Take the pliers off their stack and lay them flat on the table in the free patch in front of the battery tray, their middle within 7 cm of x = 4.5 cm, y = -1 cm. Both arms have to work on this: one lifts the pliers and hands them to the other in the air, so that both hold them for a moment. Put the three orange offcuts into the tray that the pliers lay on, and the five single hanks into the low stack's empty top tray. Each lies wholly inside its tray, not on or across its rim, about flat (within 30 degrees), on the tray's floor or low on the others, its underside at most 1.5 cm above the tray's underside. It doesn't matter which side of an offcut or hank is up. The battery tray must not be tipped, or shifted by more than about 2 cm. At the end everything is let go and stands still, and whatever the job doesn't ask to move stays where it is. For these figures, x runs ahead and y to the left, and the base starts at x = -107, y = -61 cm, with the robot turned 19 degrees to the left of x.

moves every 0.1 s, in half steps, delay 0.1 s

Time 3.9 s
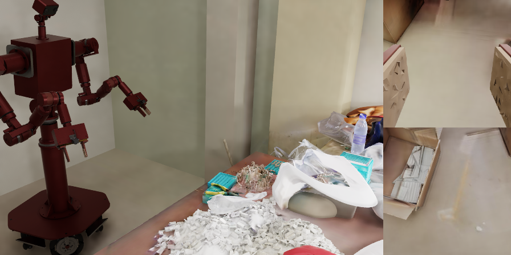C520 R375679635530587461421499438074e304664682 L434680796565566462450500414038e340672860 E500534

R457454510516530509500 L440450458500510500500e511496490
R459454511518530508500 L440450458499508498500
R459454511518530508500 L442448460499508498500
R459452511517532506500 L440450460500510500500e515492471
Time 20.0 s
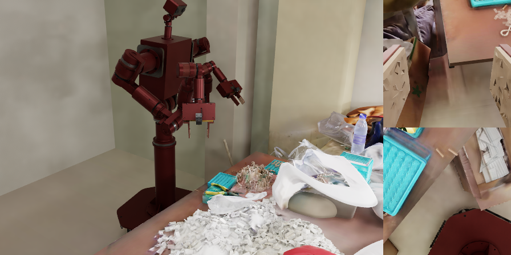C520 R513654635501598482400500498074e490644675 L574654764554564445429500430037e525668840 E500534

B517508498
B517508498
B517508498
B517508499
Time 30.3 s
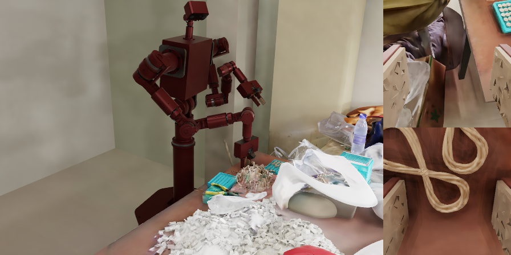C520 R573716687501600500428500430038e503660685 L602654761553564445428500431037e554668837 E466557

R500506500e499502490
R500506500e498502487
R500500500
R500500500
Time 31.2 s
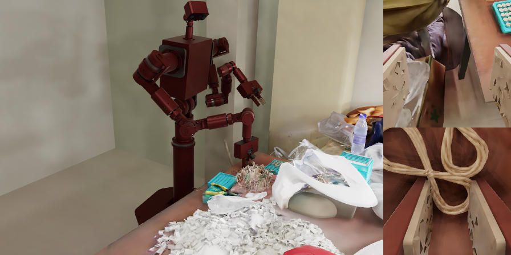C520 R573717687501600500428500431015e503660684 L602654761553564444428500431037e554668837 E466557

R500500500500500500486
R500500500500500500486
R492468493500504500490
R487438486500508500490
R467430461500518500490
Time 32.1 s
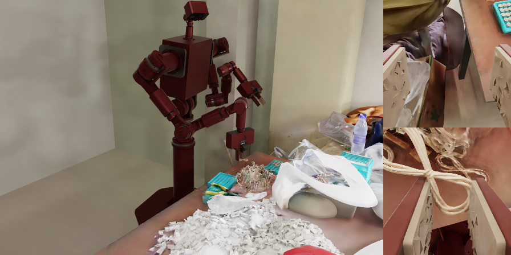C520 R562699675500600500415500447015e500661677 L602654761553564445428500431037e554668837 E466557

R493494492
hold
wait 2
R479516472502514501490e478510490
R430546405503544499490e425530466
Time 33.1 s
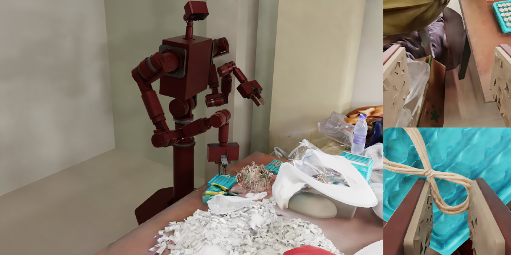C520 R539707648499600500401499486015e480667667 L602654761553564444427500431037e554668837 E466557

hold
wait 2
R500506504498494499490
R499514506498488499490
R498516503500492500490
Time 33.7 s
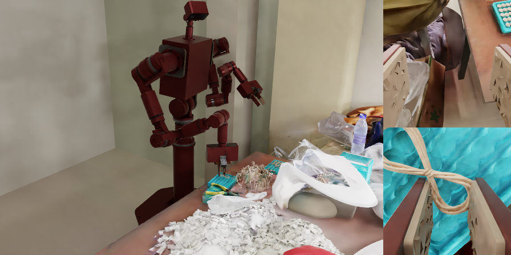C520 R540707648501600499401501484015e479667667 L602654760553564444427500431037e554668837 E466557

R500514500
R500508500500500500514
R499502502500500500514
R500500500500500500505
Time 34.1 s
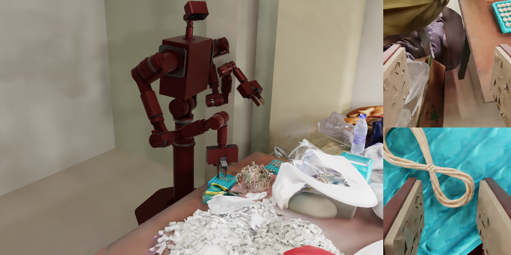C520 R540709648501600499402501482027e477668667 L602654760553564444427500431037e554668837 E466557

hold
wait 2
R504476505
R508452509500504500500
R528444527500516500500
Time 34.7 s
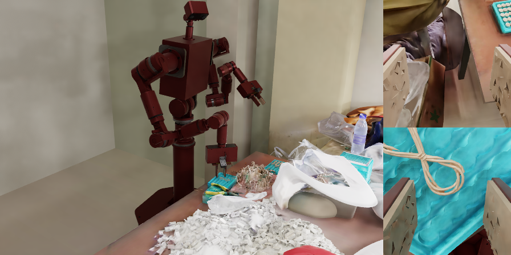C520 R539707649500600500402500482030e479667668 L602654760553564444427500431037e554668837 E466557

R545444546500524500500
R543452545500520500500
R538458538500516500500
R520478521500510500500
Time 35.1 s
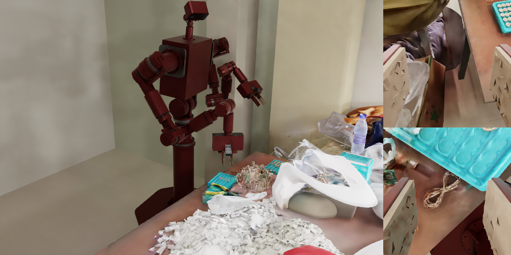C520 R547696658500600500400500498030e490664671 L602654761553564444427500431037e554668837 E466557

R506494506
hold
hold
hold
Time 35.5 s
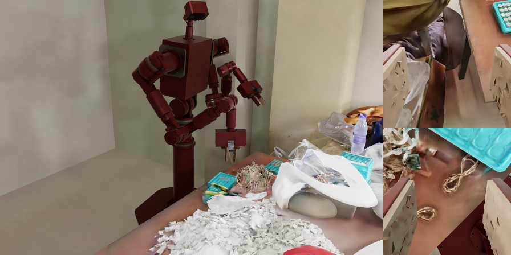C520 R550693659501600499400501500030e494663673 L602654761553564444428500431037e554668837 E466557

R509504505e503500502
R529512521501502498500e515496511
R553522540503504499500e528490520
R573530558504506500500e540484527
R585536573504508500500e548478534
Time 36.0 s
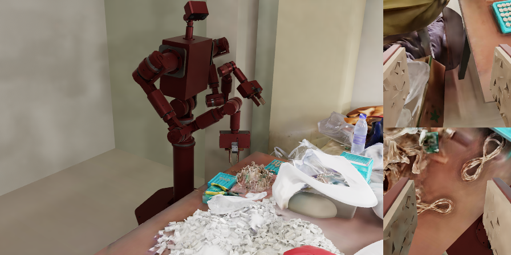C520 R559699667500600501400500505030e498661677 L602654760553564444427500431037e554668837 E466557

R587540586502510501500e549476539
R583540593500510500500e548472541
R572540591500508500500e544472541
R559538582497508501500e540472539
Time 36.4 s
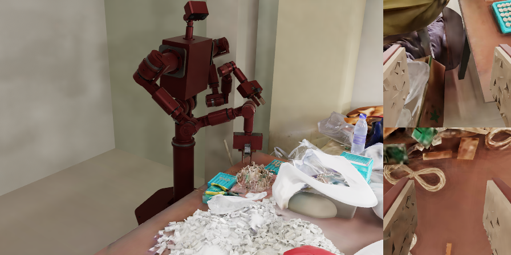C520 R575707683500600502401500512030e507656684 L602654760553564444427500431037e554668837 E466557

R546532569496508500500e532476532
R532524553498506499500e523480524
R518514529e514488515
R507504511e506494506
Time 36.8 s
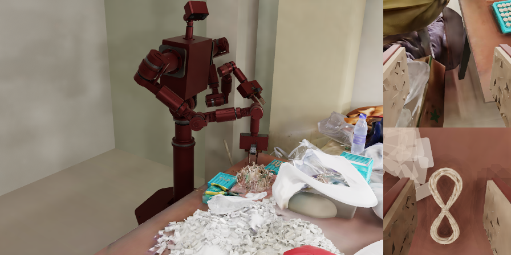C520 R584713696500600500402500518030e513652690 L602654761553564444427500431037e554668837 E466557

hold
hold
hold
hold
R499500502497500501507
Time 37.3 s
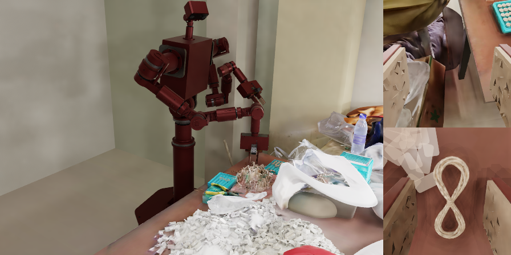C520 R584713697500600500402500518030e514651691 L602654761553564444427500431037e554668837 E466557

R500502504497500501507
R501502507
R501500507
R501500507
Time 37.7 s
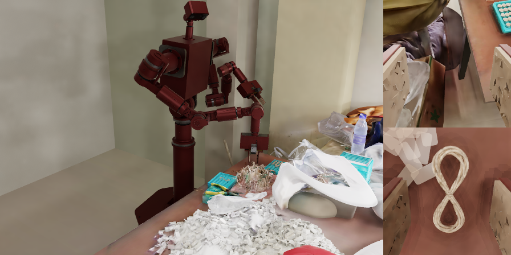C520 R585713699500600500402500517036e514651692 L602654761553564444427500431037e554668837 E466557

hold
R501502503
R500502504
R500502504
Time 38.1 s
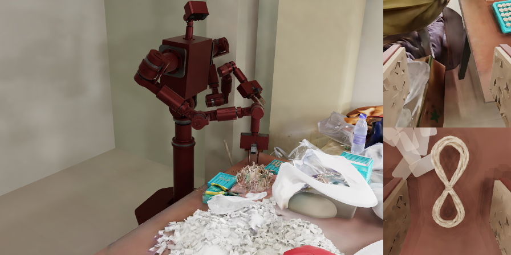C520 R585714700500600500402500517036e514651692 L602654761553564444427500431037e554668837 E466557

R500500504
R501500507
Re501500489
R499504502e502500488
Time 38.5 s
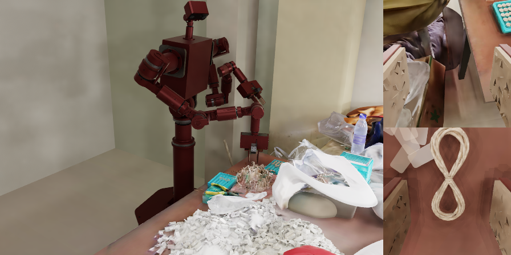C520 R585714701500600500402500517036e514651693 L602654761553564444427500431037e554668837 E466557

R500504500
R500506500
R499506502
hold
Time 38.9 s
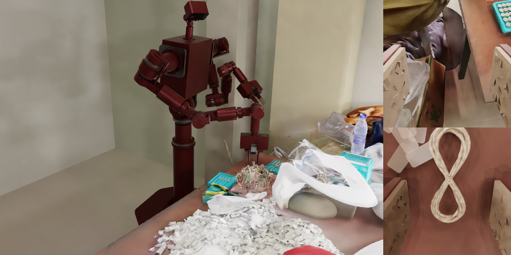C520 R585715701500600500402500517036e514651691 L602654761553564444427500431037e554668837 E466557

R502504501
R500506500
R500506500
R500506500
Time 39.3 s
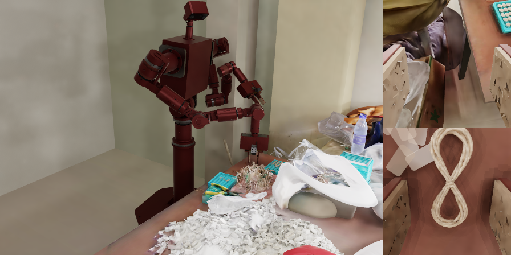C520 R585716701500600499402501517036e514651691 L602654761553564444427500431037e554668837 E466557

R500506500
hold
R498502499
R498504499
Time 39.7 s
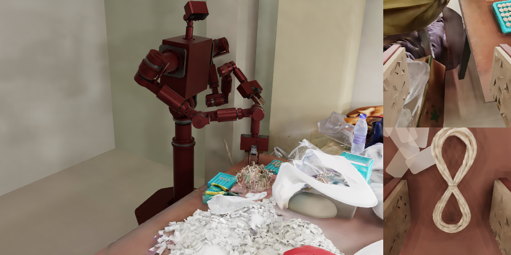C520 R585716701501600499402501518036e514651691 L602654761553564444427500431037e554668837 E466557

R500504500
R500504500
R500504500
R500504500
R500500500
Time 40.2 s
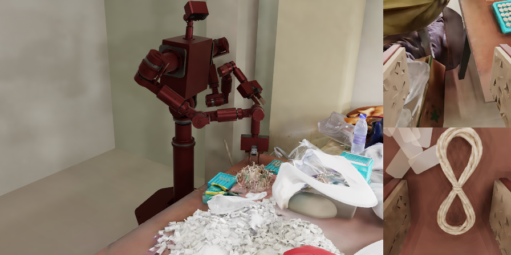C520 R586717701501600499402501518036e514651691 L602654761553564444427500431037e554668837 E466557

hold
hold
hold
R500502500500500500470
R500500500500500500470
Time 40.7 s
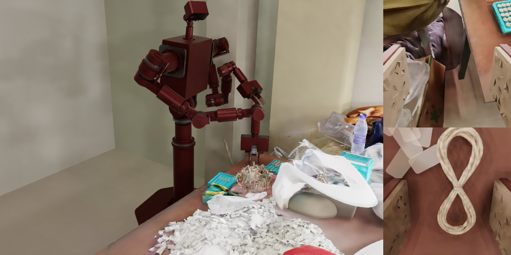C520 R586717701501600499402501518025e514651691 L602654761553564444427500431037e554668837 E466557

R500500500500500500493
R500500500500500500495
R500500500500500500495
R500500500500500500495
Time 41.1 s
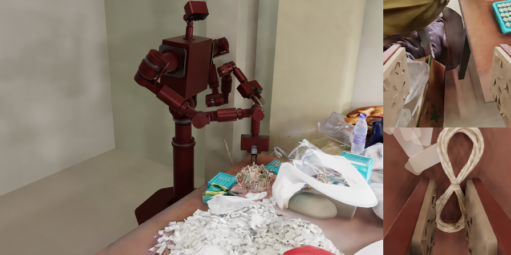C520 R586717701501600499402501517012e514651691 L602654761553564444427500431037e554668837 E466557

R493468492500504500490
R487438483500508500490
R468432459500520500490
R451432436500530500490
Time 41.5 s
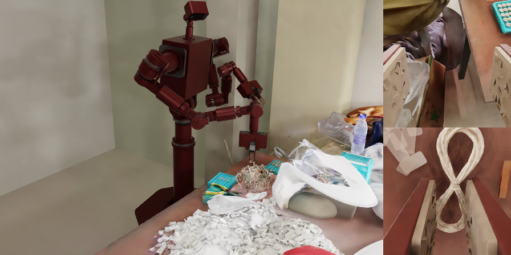C520 R583709698500600500403500522012e513652689 L602654761553564444428500431037e554668837 E466557

R452440434498528499490
R455450446499524502490
R477472471499514502490
R495494493
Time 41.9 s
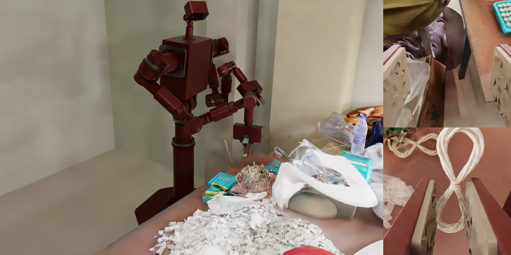C520 R574697686501600500409501540012e509655683 L602654761553564444428500431037e554668837 E466557

hold
hold
R490508481503500499490e489508491
R459526431506500501490e459526467
R415542374506502501490e423542442
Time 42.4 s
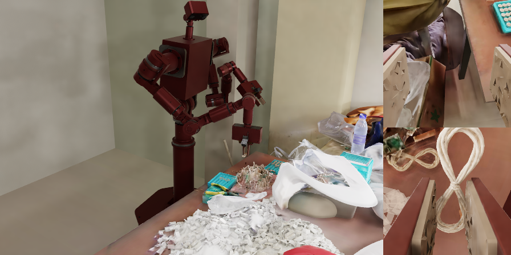C520 R571698682500600501409500541012e506657680 L602654761553564445428500431037e554668837 E466557

R380546332503504499490e391548429
R358538322498506499490e380540429
R366522347493504500490e393526441
R407510401494502503490e430512462
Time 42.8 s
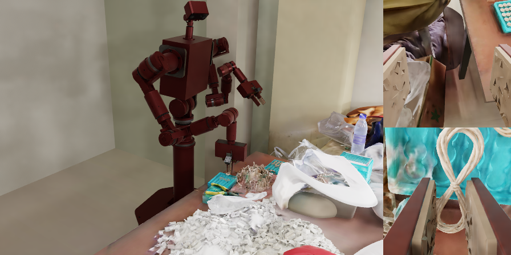C520 R546706648501600501409500542012e487665668 L602654761553564445428500431037e554668838 E466557

R462504462e472504484
R494500494
hold
hold
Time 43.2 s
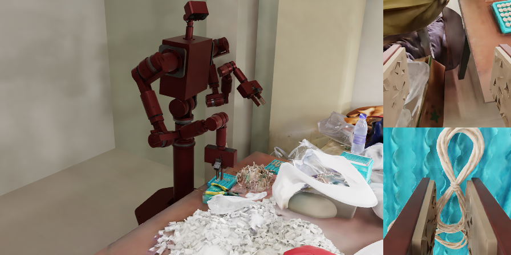C520 R537707639499600500410499543012e478666664 L602654760553564444427500431037e554668837 E466557

hold
R508508498498504499490
R514516496499510497490
R510516499501506498490
R504518500
R503510499500500500514
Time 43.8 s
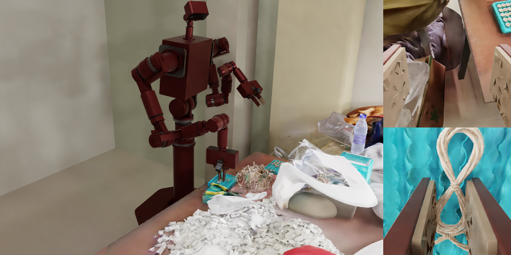C520 R540709639501600499411501546012e479666664 L602654760553564444427500431037e554668837 E466557

R500502500500500500514
hold
hold
hold
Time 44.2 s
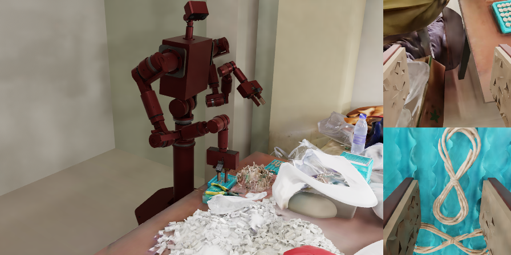C520 R540710639501600499411502546027e479666664 L602654760553564444427500431037e554668837 E466557

hold
R503476506500502500506
R505452512500504500506
R509454526500510500500
R514460540500516500500
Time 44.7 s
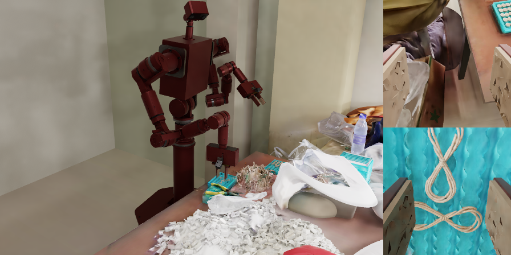C520 R540705641500600500413500549032e481666665 L602654760553564444427500431037e554668837 E466557

R509480526500510500500
R503496506
hold
hold
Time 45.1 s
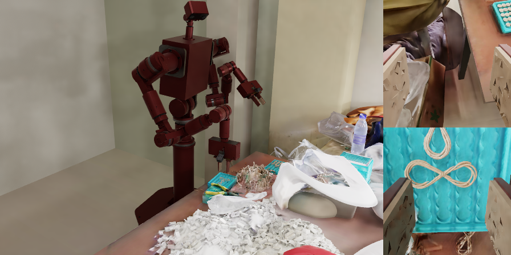C520 R542700645501600500416501554032e484665668 L602654761553564444427500431037e554668837 E466557

R507510520500504500500e500504512
R523532566499514502500e500510537
R532546601500520500500e502514554
R524536587502516501500e499510546
R510514540e502504522
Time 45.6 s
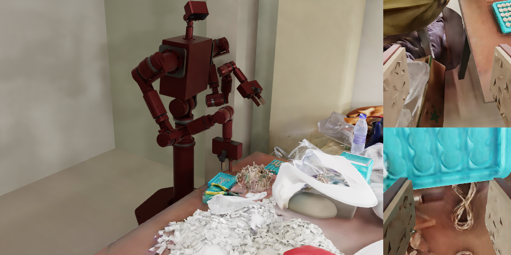C520 R546707660501600499423501563032e484667674 L602654761553564444427500431037e554668837 E466557

R503502506
hold
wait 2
R506506506
R512512511
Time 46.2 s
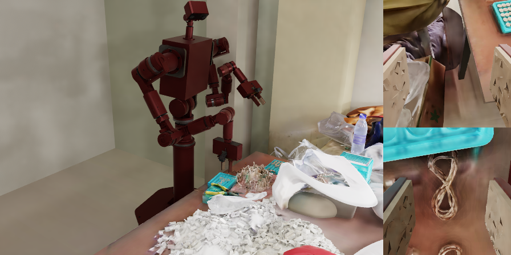C520 R547709663500600500424500564032e484668677 L602654761553564444427500431037e554668837 E466557

R513514514499498497500
R513514514
R513516514
R514516512
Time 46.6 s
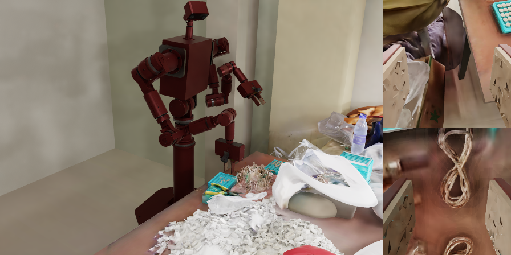C520 R550711665502600499423502564032e485668678 L602654761553564444427500431037e554668837 E466557

R508518507
R502522501
R502518501
R499514502
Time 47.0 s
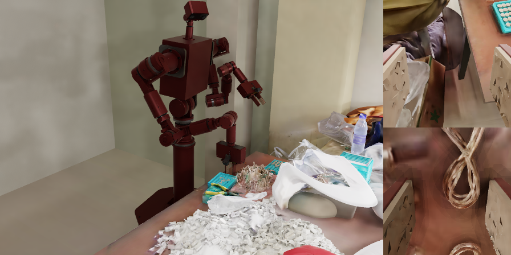C520 R552715666502600499423502564032e485668680 L602654761553564444427500431037e554668837 E466557

R500508500500500500473
R500502500500500500473
R500500500500500500495
R500500500500500500495
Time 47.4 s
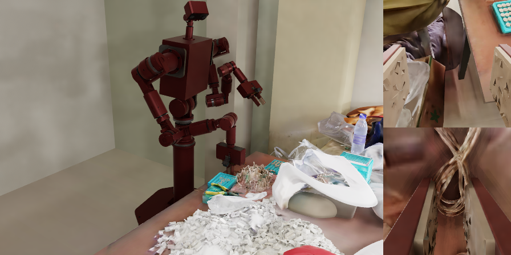C520 R552716666502600499423502564011e485668680 L602654761553564444427500431037e554668837 E466557

R502500501500500500495
R505498512
R509498521
R512490523
R511484522
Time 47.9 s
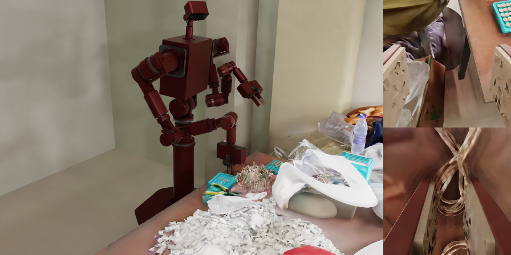C520 R552716669501600499423501564011e485668681 L602654761553564444427500431037e554668837 E466557

R501470507500498500490
R496456491500494500490
R488458477500490500490
R479466468500486500490
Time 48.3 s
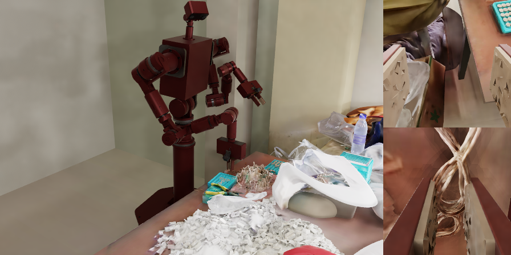C520 R552710670500600499421501561011e487667681 L602654761553564444427500431037e554668837 E466557

R487482479500492500490
R497496494
hold
hold
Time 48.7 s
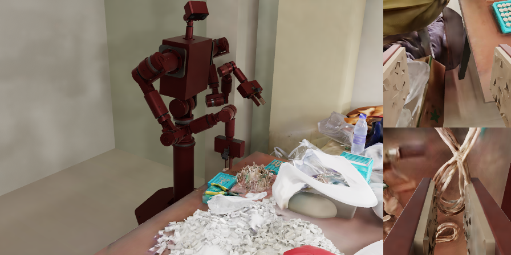C520 R549707666500600499418501558011e486667677 L602654761553564444427500431037e554668837 E466557

R494500487500498500490e497500494
R474504453502492501490e482502478
R453506421502484501490e466504462
R440504406500482500490e458504456
R442500412499486502490e458502460
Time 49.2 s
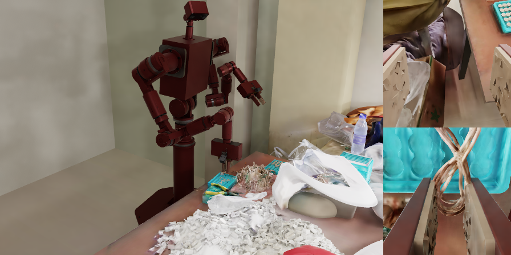C520 R544707654501600500413501549011e483667672 L602654761553564445428500431037e554668837 E466557

R459500439499492502490e472500472
R483500477e487500490
R496500495
hold
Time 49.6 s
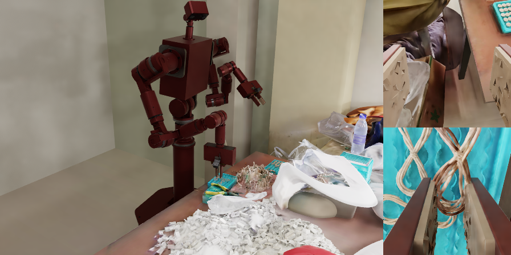C520 R536706643500600499411501545011e478667667 L602654761553564444428500431037e554668837 E466557

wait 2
R500508504500506500490
R498514508500512500490
R499514506500506500490
R499516502
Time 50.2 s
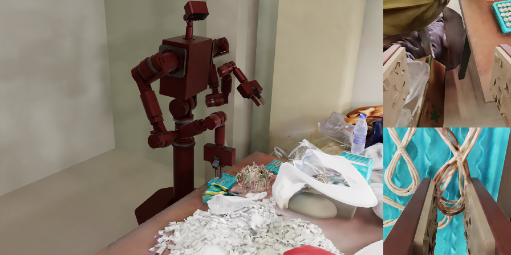C520 R536708645500600500413500549011e477668668 L602654761553564444428500431037e554668837 E466557

R500510500500500500514
R499502502500500500514
hold
hold
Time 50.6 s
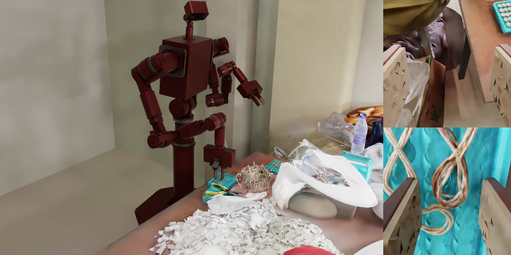C520 R536709645501600499413501549026e476668669 L602654761553564444428500431037e554668837 E466557

hold
hold
R509472505500498500515
R515446511500494500515
R538438531498482499500
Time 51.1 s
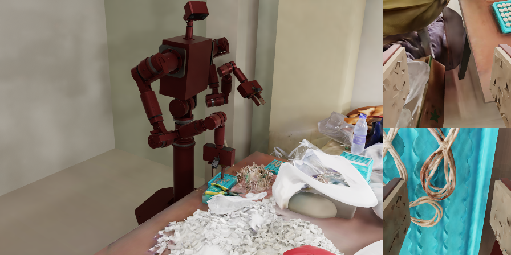C520 R537705646500600500412500548041e480667669 L602654761553564444427500431037e554668837 E466557

R557438546500474500500
R564438550501472498500
R564438550501470498500
R555446545500474500500
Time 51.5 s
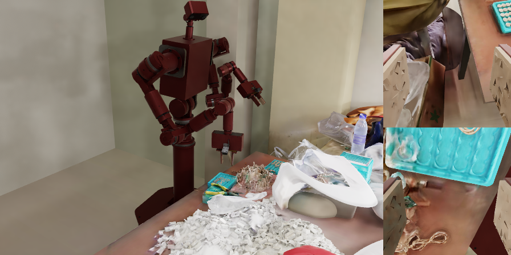C520 R548693655501600500405501531041e491663668 L602654761553564444427500431037e554668837 E466557

R549450539498478499500
R525474521500488500500
R507492504
hold
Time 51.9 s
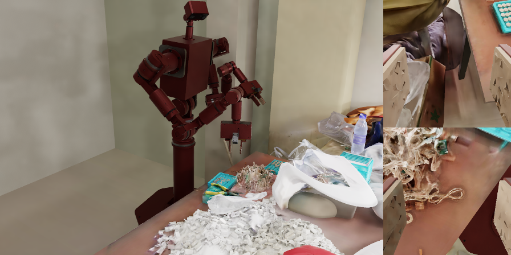C520 R557684662501600499402502517041e501657669 L602654761553564444428500431037e554668837 E466557

hold
hold
R509506505e501500505
R530522517e510498515
R556540532e518496529
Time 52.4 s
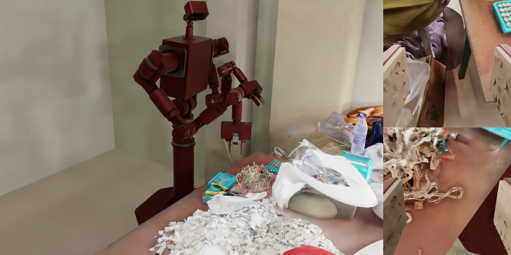C520 R558686663501600500402501518041e502657670 L602654761553564445428500431037e554668837 E466557

R570556547503500499500e527492538
R576564557e528490544
R569568565500496500500e529488546
R557562562e525488542
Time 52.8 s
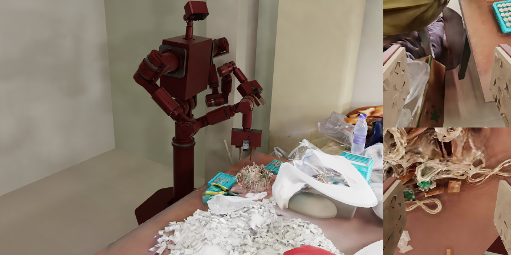C520 R572699673500600501402500518041e506656678 L602654761553564444427500431037e554668837 E466557

R543552550497498501500e518490533
R524530530e511492520
R507510511e503498506
hold
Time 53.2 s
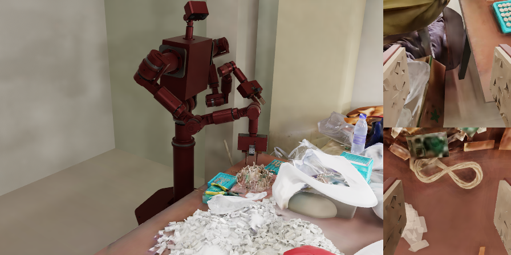C520 R579708682500600500401500516041e510654684 L602654761553564444428500431037e554668837 E466557

hold
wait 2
R499502502500494500500e497502501
R494508503500480500500e492508502
R488514505500464500500e485512503
